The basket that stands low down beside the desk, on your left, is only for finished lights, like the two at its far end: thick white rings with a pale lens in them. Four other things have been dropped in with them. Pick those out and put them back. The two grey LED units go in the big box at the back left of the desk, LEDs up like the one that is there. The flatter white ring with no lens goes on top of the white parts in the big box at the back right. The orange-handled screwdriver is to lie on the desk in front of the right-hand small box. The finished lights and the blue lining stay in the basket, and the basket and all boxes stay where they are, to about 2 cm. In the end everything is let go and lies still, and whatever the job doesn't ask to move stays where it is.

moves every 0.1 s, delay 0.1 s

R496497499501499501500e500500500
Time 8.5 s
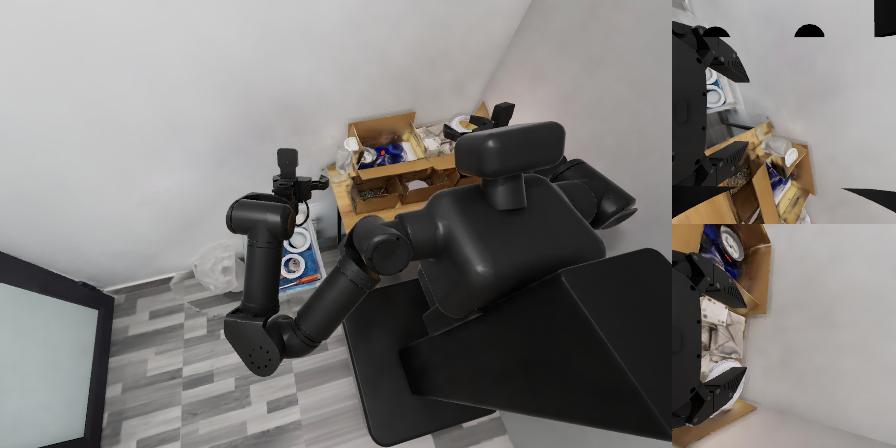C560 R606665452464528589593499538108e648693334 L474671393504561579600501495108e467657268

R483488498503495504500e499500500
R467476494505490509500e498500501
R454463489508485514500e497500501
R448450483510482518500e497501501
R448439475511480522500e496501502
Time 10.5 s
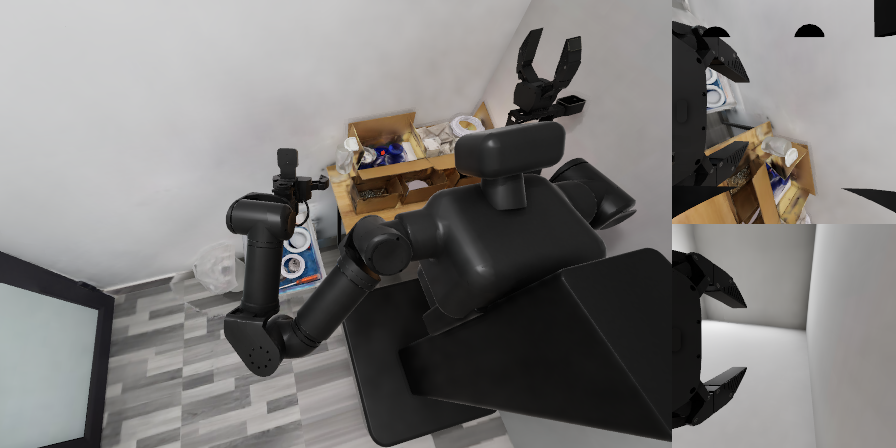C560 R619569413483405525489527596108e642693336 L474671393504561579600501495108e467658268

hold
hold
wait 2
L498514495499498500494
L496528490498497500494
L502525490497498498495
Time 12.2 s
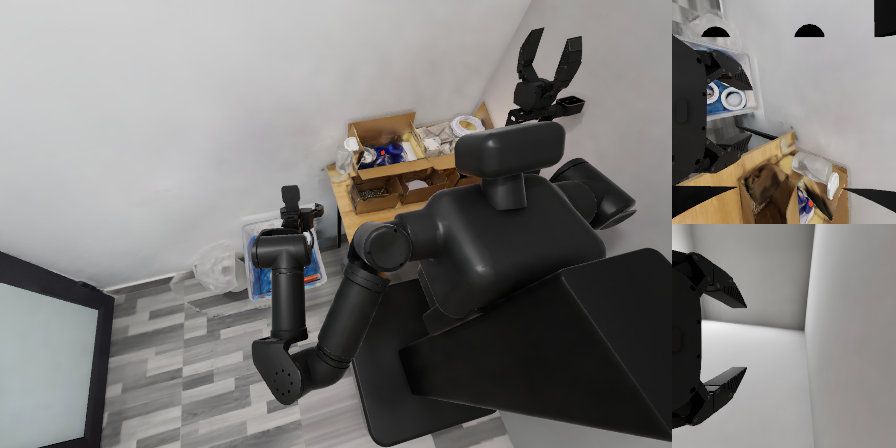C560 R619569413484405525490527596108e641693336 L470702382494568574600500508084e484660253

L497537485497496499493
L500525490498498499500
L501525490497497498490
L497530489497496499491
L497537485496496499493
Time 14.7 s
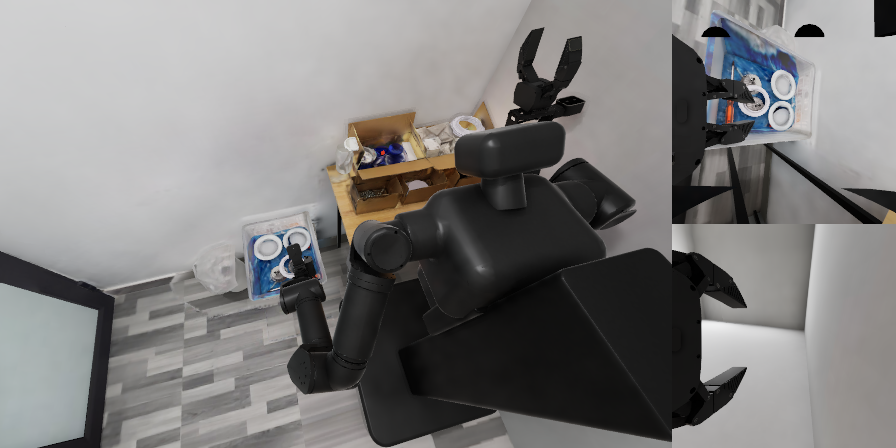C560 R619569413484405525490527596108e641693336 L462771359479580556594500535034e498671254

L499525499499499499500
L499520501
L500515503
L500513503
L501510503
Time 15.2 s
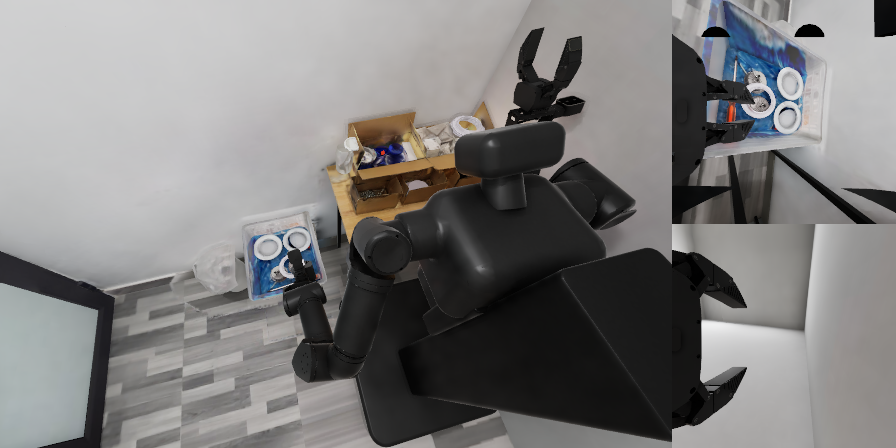C560 R619569413484405525490527596108e641693336 L461781359479581555594500535033e499676259

L500508502
L500507502
L500507502
L501506502
L501506502
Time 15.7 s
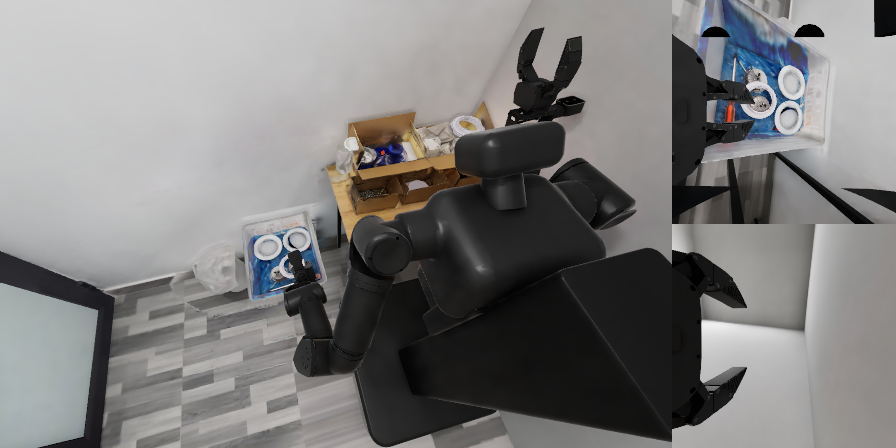C560 R619569413484405525490527596108e641693336 L460784360479581555594500535033e499678261

L501505502
L501503501
hold
hold
hold
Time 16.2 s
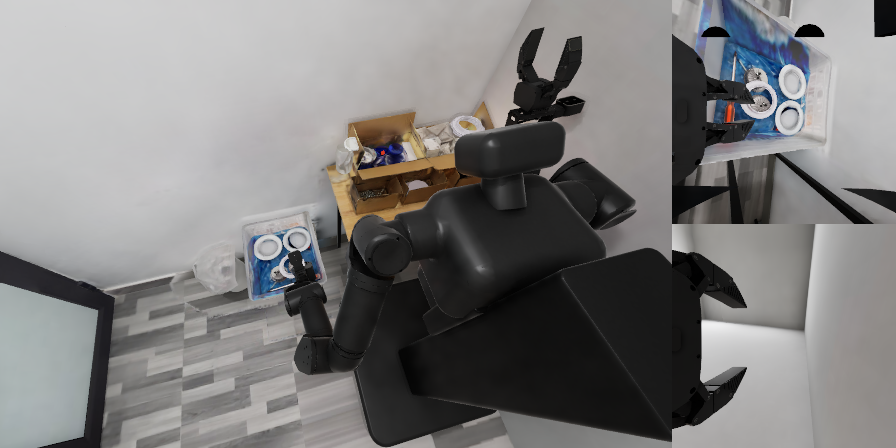C560 R619569413484405525490527596108e641693336 L460785360479581555594500535033e499680264

L499512508
L496523516
L495528521
L495526520
L497519514
L497515511
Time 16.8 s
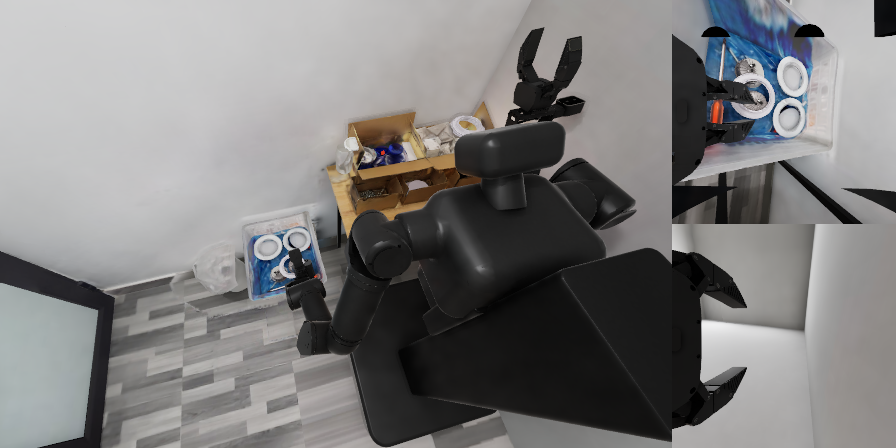C560 R619569413484405525490527596108e641693336 L458797368479581555594500535033e498686274

L497515510
L498509507
L499508505
L498509506
L499508506
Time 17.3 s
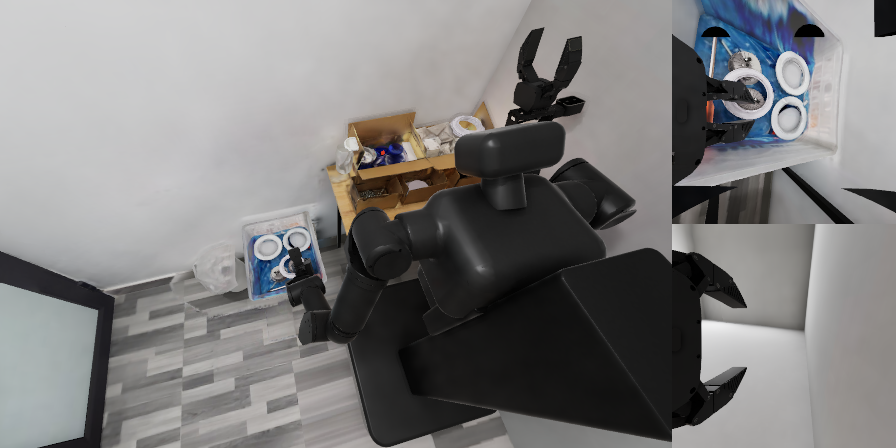C560 R619569413484405525490527596108e641693336 L457803372479581555594500535033e498689281

L499504504
L499504503
L499505503
L499505504
L500505504
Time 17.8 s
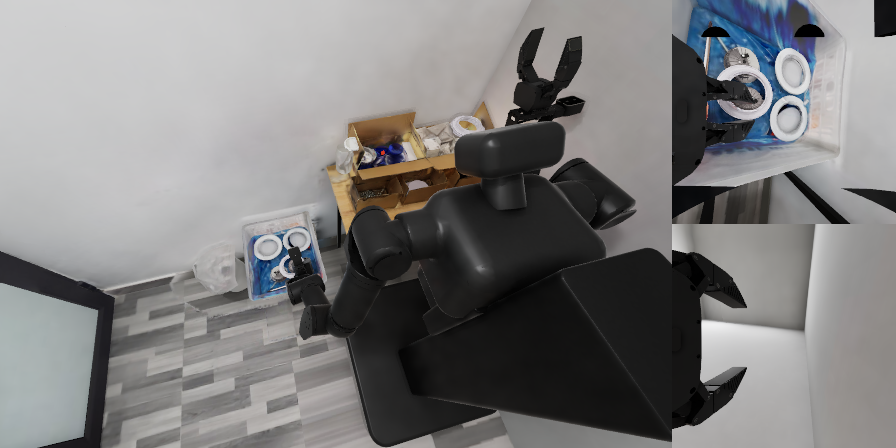C560 R619569413484405525490527596108e641693336 L456805373479581555594500535033e498691285

L500505504
L500504503
L500502501500500500468
L500500501500500500468
L500500500500500500478
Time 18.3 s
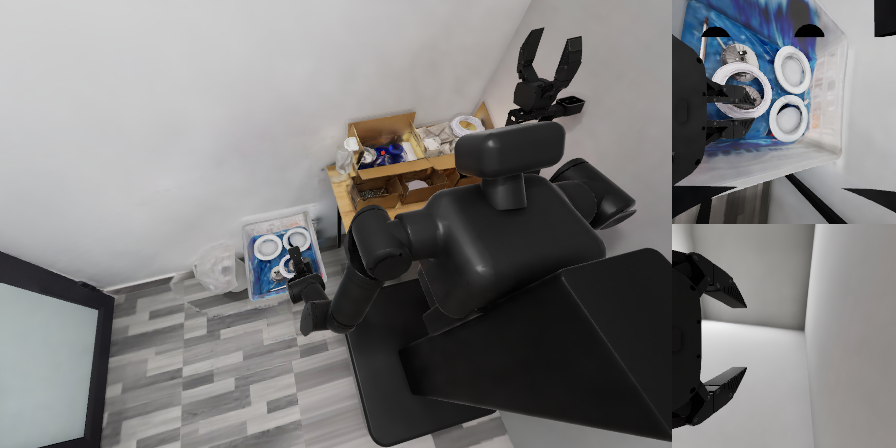C560 R619569413484405525490527596108e641693336 L456806375479581555593500535009e498691288

L500501500500500500492
L500500500500500500492
L501500500499500500492
hold
hold
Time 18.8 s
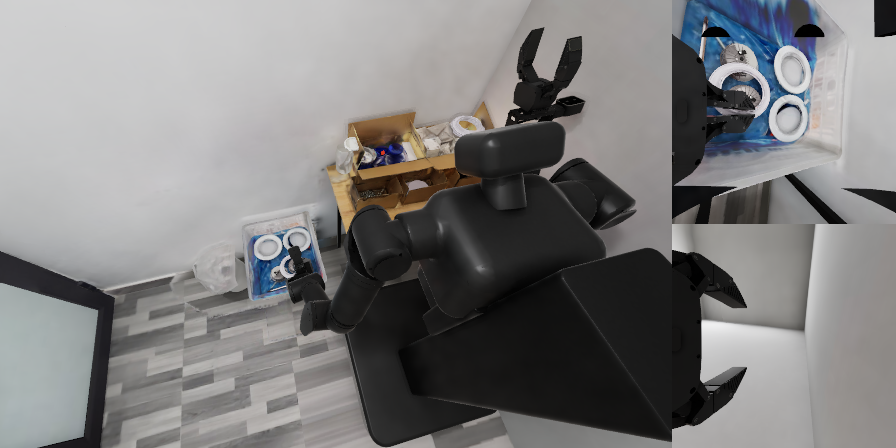C560 R619569413484405525490527596108e641693336 L456806375479581555594500535009e498691287

hold
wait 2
L500483499
L499466499
L497449501
L498443501
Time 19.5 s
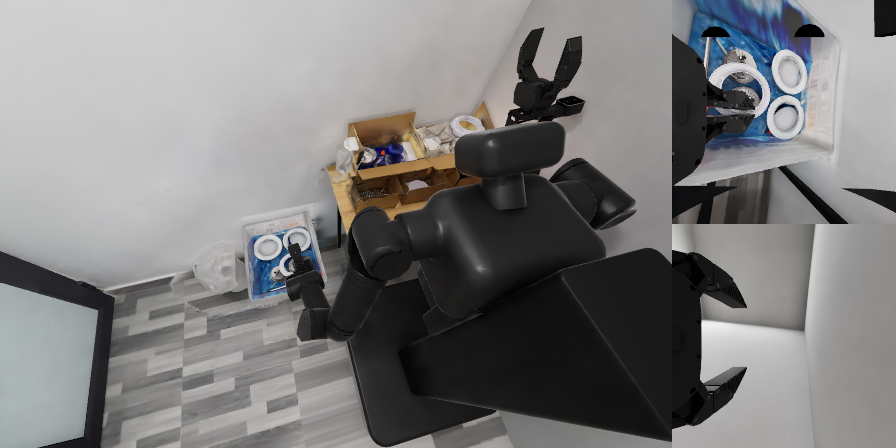C560 R619569413484405525490527596108e641693336 L457795374479582554593500536009e497687279

L501440502
L502439502502502501492
L506439502502503501492
L507441502501503501492
L511441504501504501492
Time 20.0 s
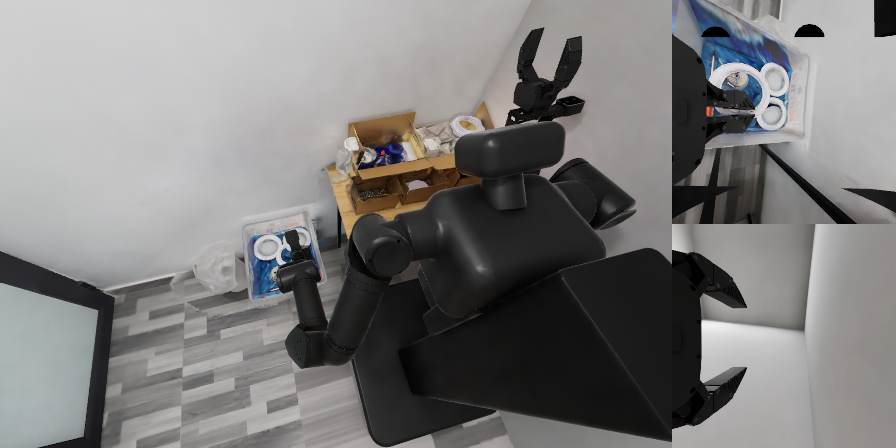C560 R619569413484405525490527596108e641693336 L460766375481581555594499533009e494678264

L511441505502504501492
L513441505502504501492
L513442504501505501492
L516442506502506501492e490489494
L516442507502506502492
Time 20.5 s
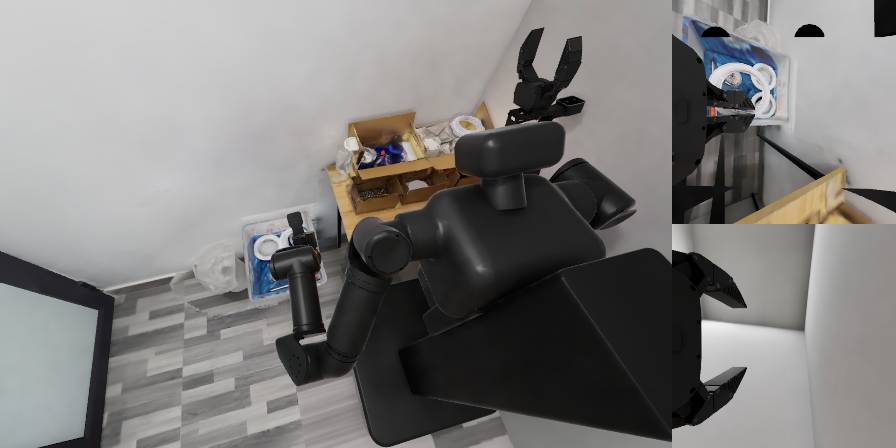C560 R619569413484405525490527596108e641693336 L468737377486580558597499525009e491673260

L519445508501508502492
L519444511502509501492
L520444513503509501492
L521445514503510502492e473501525
L523446516503511502492e459489527
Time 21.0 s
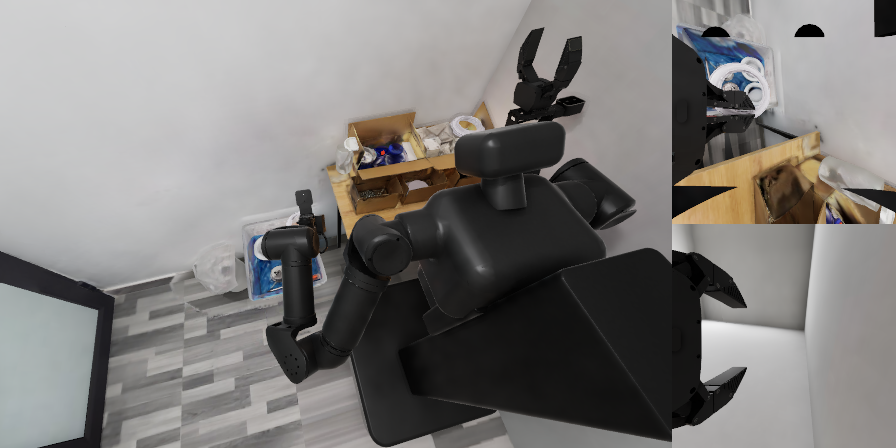C560 R619569413484405525490527596108e641693336 L482710380497580560600498508009e482670266

L522449515502511502492
L523451516502512502492
L525453517502512501492e448449523
L528455516501513501492e453444526
L530458513500514501492
